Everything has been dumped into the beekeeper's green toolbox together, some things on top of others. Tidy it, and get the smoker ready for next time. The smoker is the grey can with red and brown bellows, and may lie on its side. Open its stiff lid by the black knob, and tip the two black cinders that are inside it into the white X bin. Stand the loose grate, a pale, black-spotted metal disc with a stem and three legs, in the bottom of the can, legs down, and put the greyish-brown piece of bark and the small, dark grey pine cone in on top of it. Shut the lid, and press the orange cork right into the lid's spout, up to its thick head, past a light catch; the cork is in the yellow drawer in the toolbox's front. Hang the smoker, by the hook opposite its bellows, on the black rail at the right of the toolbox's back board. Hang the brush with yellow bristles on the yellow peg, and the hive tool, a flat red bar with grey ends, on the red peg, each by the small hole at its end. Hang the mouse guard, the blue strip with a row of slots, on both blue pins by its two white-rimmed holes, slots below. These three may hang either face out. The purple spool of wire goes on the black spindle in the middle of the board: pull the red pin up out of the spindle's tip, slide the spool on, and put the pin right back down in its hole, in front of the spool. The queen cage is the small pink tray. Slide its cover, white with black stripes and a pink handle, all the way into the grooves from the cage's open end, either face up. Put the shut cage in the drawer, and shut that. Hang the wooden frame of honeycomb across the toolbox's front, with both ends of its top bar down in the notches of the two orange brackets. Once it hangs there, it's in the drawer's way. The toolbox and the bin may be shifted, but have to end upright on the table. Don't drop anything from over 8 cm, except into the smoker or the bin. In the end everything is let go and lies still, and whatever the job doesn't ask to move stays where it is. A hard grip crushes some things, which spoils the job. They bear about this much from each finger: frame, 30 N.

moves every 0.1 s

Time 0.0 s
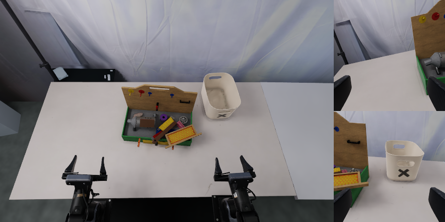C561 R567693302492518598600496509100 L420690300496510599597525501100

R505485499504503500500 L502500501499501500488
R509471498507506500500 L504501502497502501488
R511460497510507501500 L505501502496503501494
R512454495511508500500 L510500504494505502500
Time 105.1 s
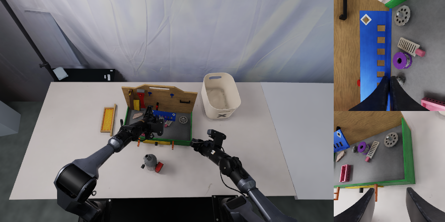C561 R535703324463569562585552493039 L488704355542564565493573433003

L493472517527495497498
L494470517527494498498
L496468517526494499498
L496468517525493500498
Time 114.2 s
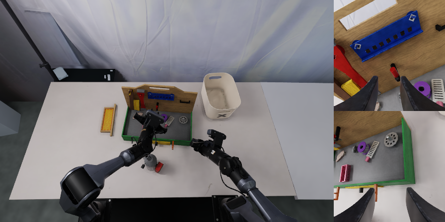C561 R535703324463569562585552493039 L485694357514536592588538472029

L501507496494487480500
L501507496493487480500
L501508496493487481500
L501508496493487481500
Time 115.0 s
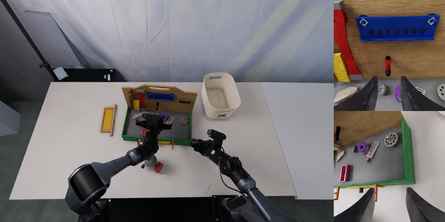C561 R535703324463569562585552493039 L487698357508541591600503491029

L499505505499497498500
L499505506
L499505507
L498504505
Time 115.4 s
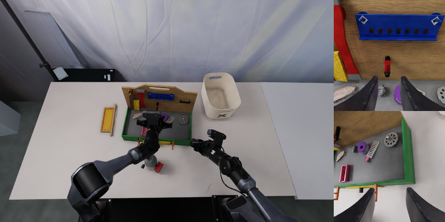C561 R535703324463569562585552493039 L487699359506542591600501493029

L499502503
L499502501
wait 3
L500504508
L500507516
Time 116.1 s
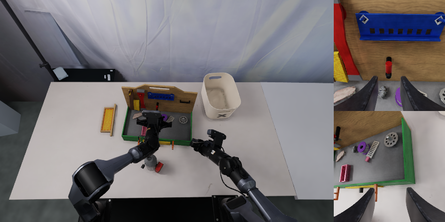C561 R535703324463569562585552493039 L486700361506542591600501493029

L501508519499501500500
L502507518
L502506515
L502503509
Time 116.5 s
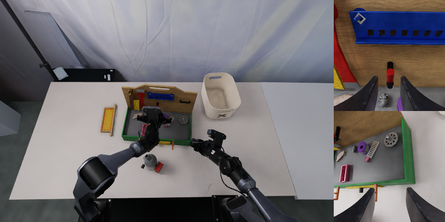C561 R535703324463569562585552493039 L486703366506543590600501493029

L502503507
L502502507
L502503508
L502503508
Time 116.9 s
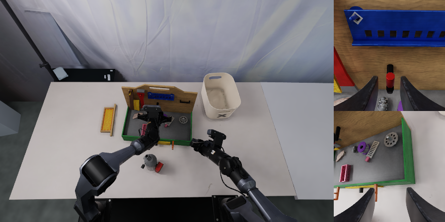C561 R535703324463569562585552493039 L487704369506543590600501493029

L502503508
L502502506
L502501504
L501500502
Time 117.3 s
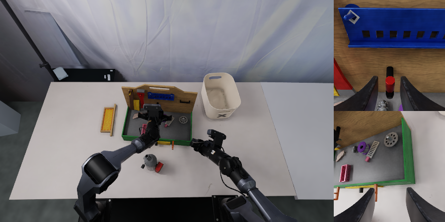C561 R535703324463569562585552493039 L487705371506543590600501492029

hold
hold
hold
L501499500500500500472
L501499500500500500472
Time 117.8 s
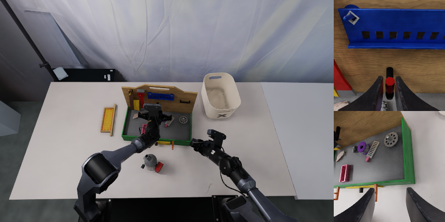C561 R535703324463569562585552493039 L487705371507543590600501492013

L501500500500500500485
L501500499500500500491
L500500499500500500491
L500500499500500500491
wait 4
L499499500
L499498500
L500495500
L500492500
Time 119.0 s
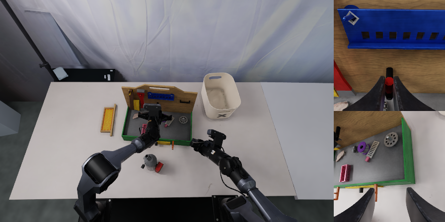C561 R535703324463569562585552493039 L487705371506543590600501492010

L500487500
L500483500
L500479500
L500477500
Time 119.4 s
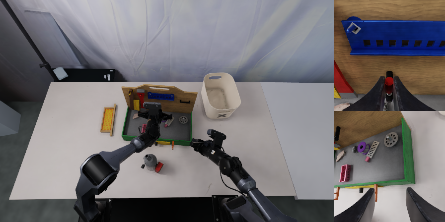C561 R535703324463569562585552493039 L487702371506543590600501492010

L500480500
L500484500
L501489500
L501492500
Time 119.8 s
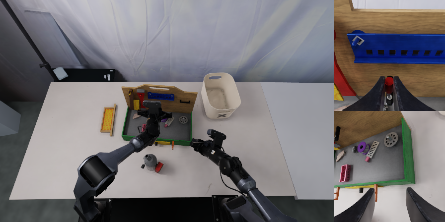C561 R535703324463569562585552493039 L487698371506543590600501493010

L501493500
L501493500
L501493500
L501494500
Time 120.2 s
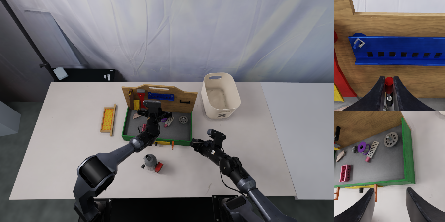C561 R535703324463569562585552493039 L487697371506543590600501493010

L501496500
hold
hold
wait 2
L500498496
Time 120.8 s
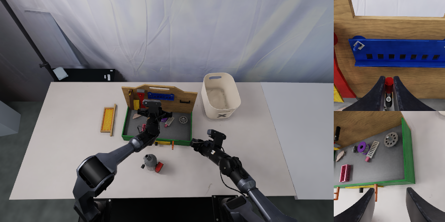C561 R535703324463569562585552493039 L487696371507543590600500492010

L499496491
R496500507499499499514 L495493481
R492499514498498497514 L491493472
R484498525496497494507 L481497471
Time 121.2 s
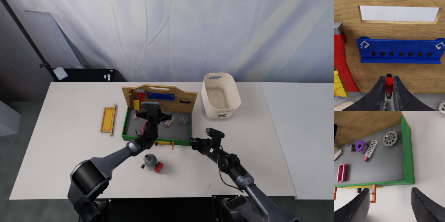C561 R534704326464572559587549493053 L486693365508542590600500491010

R478497532495496492500 L473501475499499501491
R476498534495496491500 L469503479
R474500533496496490500 L466505481499499501491
R472502531496497490500 L463506481
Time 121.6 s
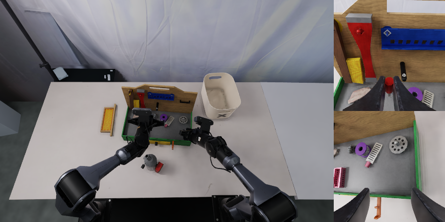C561 R525705337470579553592539494053 L476693357507543590600500492010

R470504531496498490500 L461508481499500501491
R478502522497499493500 L472507487
R477503520498499492500 L472507486
R473504521499500490500 L470507483499500501491
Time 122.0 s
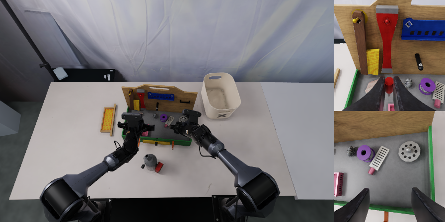C561 R517707344477584549596529495053 L466694351507544590600500492010

R468506525500500488500 L464509480
R477503519501501491500 L472508485
R477504518502502491500 L473508485499500502491
R475505519503503490500 L473508483
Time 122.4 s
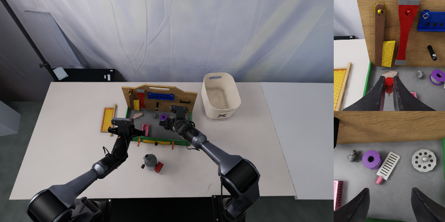C561 R507711351488586549599517496053 L456695346506545589600501492010

R473505521504503489500 L471509482
R478503516504502491500 L477508486
R484503514504503493500 L483507489
R488503513504503494500 L488506492500499501491
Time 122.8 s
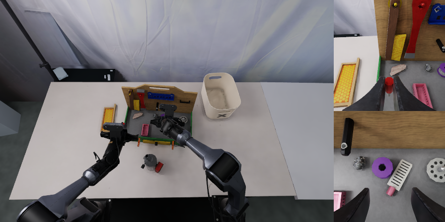C561 R499714355497585553600506495053 L449696341506545589600501492010

R490503512504503495500 L490506493
R492502510503502496500 L491505495
R493500508503502497500 L491504496
R494499508503502498500 L493504496
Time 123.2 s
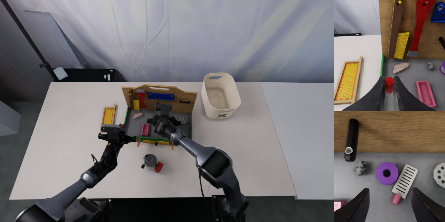C561 R497717358502584555600501493053 L447696340506544589600501493010

R496499507503502499500 L495505497
R497500507 L496505498
R499501507 L497504499
R499499506 L497504499
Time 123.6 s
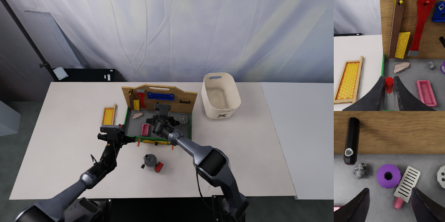C561 R496719359504583555600500492053 L447697339506544589600501493010

R499497505 L498504499
R498494505 L498504499
R498493505 L498502499
R498493504
